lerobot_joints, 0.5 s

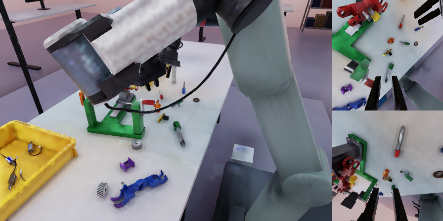R joints -26 -56 20 -117 -71 72 1, 282 -163 133, 3 47 -88, -78 -54 -32, 26. L joints -60 58 -53 -136 62 77 41, 230 55 192, 2 -35 -94, -60 -75 27, 20. Camera -87 676 538, 33 -77 -54, -92 -39 -1
{"right_j1.pos": -26.2, "right_j2.pos": -56.2, "right_j3.pos": 20.2, "right_j4.pos": -116.8, "right_j5.pos": -71.4, "right_j6.pos": 72.3, "right_j7.pos": 1.0, "right_grip.pos": 56, "left_j1.pos": -59.8, "left_j2.pos": 58.0, "left_j3.pos": -53.2, "left_j4.pos": -135.5, "left_j5.pos": 62.4, "left_j6.pos": 77.1, "left_j7.pos": 41.1, "left_grip.pos": 43}

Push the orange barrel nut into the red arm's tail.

{"right_j1.pos": -32.5, "right_j2.pos": -44.4, "right_j3.pos": 24.6, "right_j4.pos": -107.9, "right_j5.pos": -67.1, "right_j6.pos": 78.6, "right_j7.pos": 20.1, "right_grip.pos": 69, "left_j1.pos": -40.1, "left_j2.pos": 81.9, "left_j3.pos": -38.8, "left_j4.pos": -139.5, "left_j5.pos": 70.9, "left_j6.pos": 53.8, "left_j7.pos": 40.0, "left_grip.pos": 44}
